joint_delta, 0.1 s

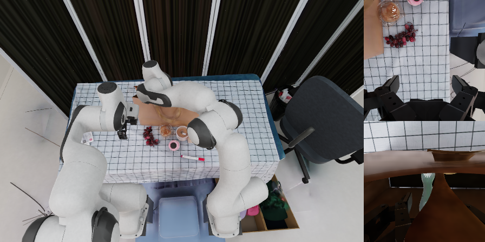R joints 20 34 16 -91 -6 119 -6, 555 128 167, -10 0 -99, -3 -100 0, 45. L joints 1 -40 -1 -154 0 113 46, 325 251 307, -3 1 -100, -100 1 3, 85. Camera -128 -19 1227, 48 -1 -88, 0 -100 0

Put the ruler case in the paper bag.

R496495503498500497500501
